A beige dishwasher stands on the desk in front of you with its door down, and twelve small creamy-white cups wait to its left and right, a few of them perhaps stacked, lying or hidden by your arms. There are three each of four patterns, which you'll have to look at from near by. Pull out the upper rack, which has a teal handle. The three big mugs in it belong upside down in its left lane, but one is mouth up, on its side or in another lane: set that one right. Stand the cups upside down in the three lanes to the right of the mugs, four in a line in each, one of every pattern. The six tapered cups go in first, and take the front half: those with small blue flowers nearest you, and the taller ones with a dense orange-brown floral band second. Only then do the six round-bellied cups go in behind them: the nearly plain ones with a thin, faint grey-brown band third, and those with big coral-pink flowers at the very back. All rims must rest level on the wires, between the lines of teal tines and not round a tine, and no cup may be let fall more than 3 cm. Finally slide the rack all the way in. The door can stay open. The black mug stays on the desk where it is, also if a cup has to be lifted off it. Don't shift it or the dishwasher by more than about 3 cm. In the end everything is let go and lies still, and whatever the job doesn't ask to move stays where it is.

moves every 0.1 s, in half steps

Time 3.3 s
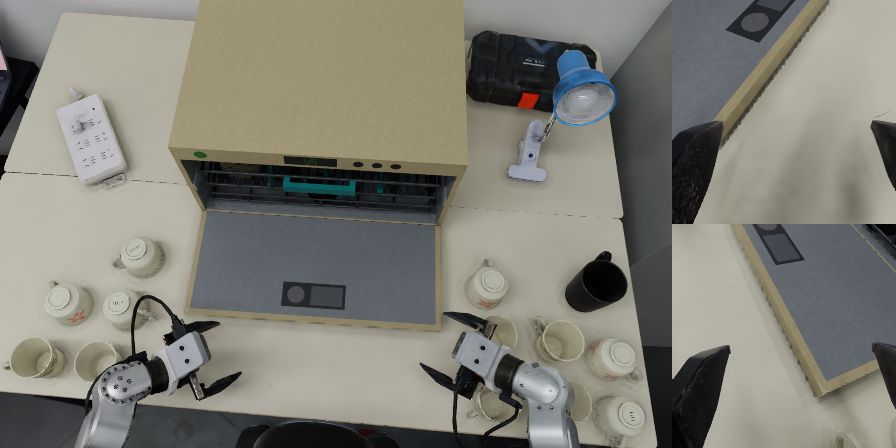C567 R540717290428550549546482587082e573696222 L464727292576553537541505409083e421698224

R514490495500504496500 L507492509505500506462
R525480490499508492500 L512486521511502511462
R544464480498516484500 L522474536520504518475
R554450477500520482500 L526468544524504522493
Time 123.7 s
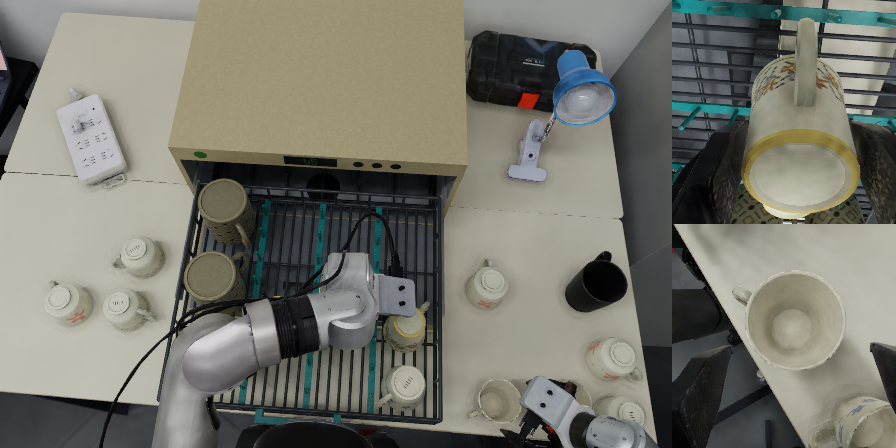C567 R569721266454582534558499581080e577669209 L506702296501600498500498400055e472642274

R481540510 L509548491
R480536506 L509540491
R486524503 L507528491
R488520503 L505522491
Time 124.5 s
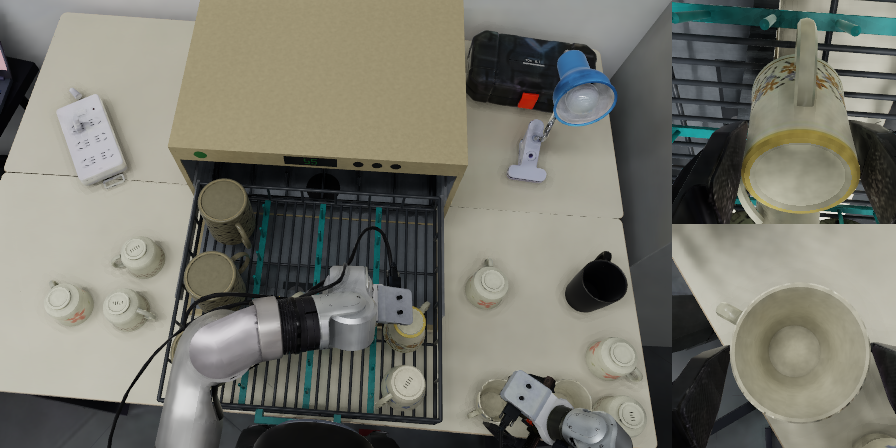C567 R565729268454582534559499581080e578671212 L507711296501600499500499400055e471648277

R494512501 L507514491e504496498
R494512503 L503516492
R494510503 L503516494
R496508500 L503512494
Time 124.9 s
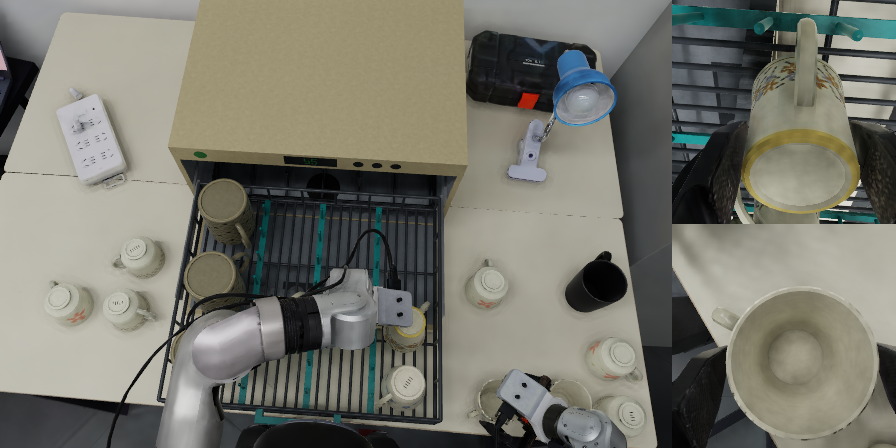C567 R564730269454582534559500581080e579672213 L507713296501600498500498400055e472648277

R498504498498498500470 L503508492496502498514
R498502500498498500470 L503506492496502498509
R500500500498498500481 L503506492496502498506
R498500500498498500485 L503506492
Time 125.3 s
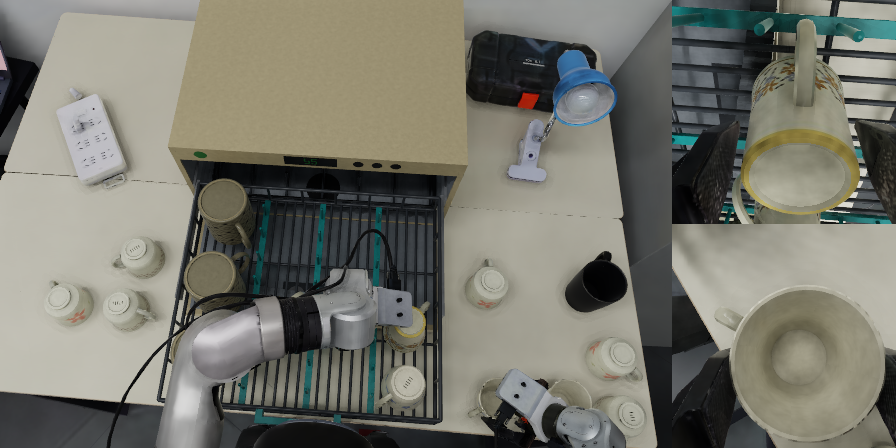C567 R564731269454582534558500581066e579672213 L507713296501600498499498400064e472648277

R498500500500500500485 L503506492
R500500500500500500485 L503504494
L504502496
L504500496
hold
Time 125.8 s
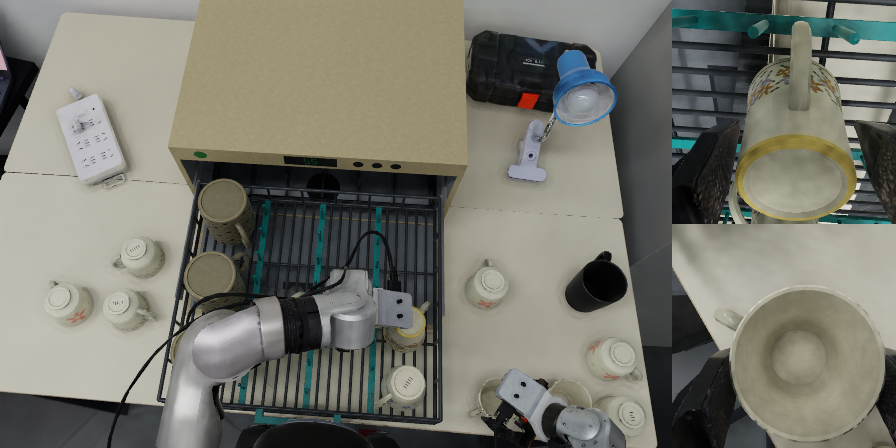C567 R564731269454582533558500581066e579672214 L507714295502600497499497400064e472649277

hold
hold
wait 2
R500490500 L498488500
R500480500 L498476500
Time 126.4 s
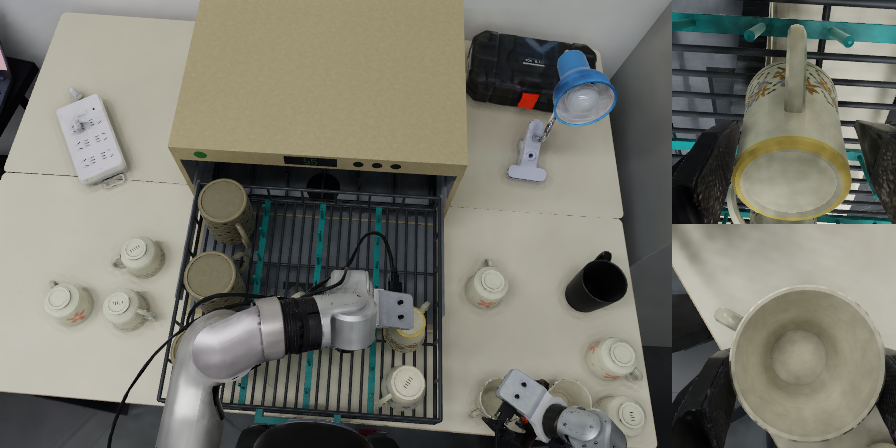C567 R565731269455583533559500581066e579672213 L508713295502600497499497400064e472648276

R498462502502498502490 L498452500
R491446507509496505490 L496436504
R489436509519494510490 L499434506501494492500
R487432511530492515490 L500442504498490482500
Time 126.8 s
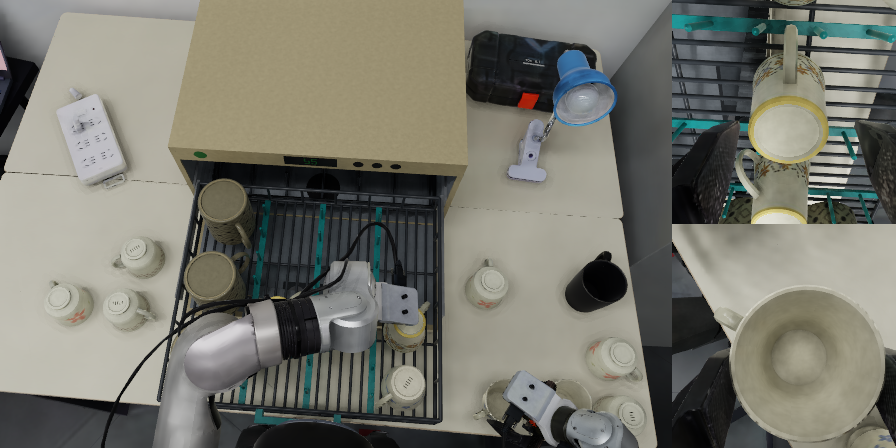C567 R565724268452580536558499582066e578670210 L508703295505600497500497400064e471642274

R483426514540488518490 L506448499495486468507
R479422512544484518490 L513450489494488458507
R477418508544484520490 L519448486494494454500
R476416506544484520490 L520446482493498452500
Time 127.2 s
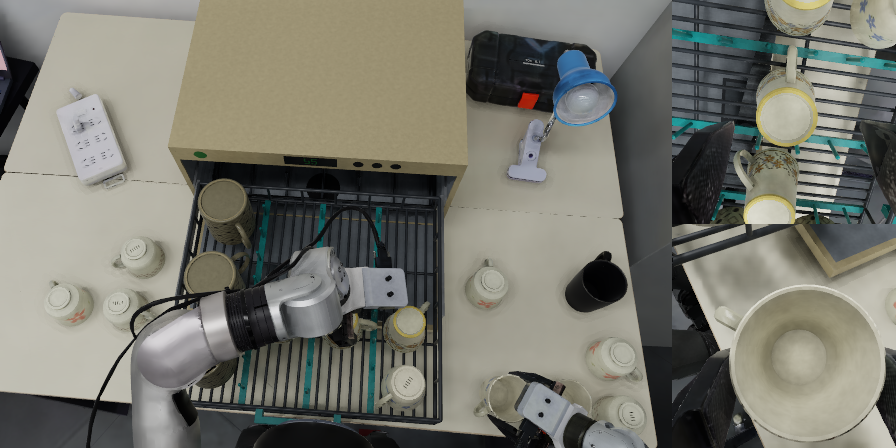C567 R562712269441565548553486584066e575674204 L510694294528596495506493400070e461641274

R474416506544486520490 L524440482493504452500
R473414507546486520490 L526436481491508451500
R468412505546484520490 L528434479489514453500
R464412503544482518490 L526432479489516453500
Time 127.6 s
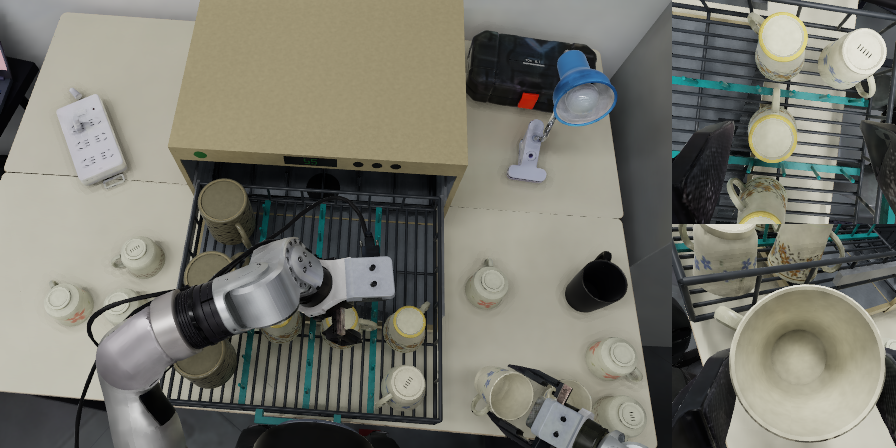C567 R558700269431545556548471583066e573678201 L514683292553584489501487401070e452642273

R462412504544482518490 L526430479488518455500
R462412502544482518490 L524426480488520455500
R460412502544484520490 L524424482486522455500
R460414500544484520490 L520422482486522455500
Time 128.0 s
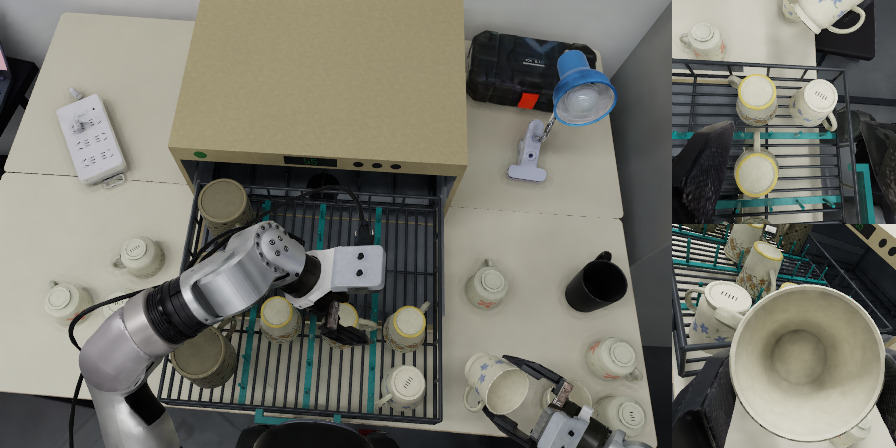C567 R552688270422524558544455578066e573682202 L518670288570567476486480403070e448643273

R458416500544482520490 L518422482484522457500
R460414500544482520490 L514420483482522458500
R458418498542482520490 L512418481480522458500
R458420498540482522490 L510418479480522456500
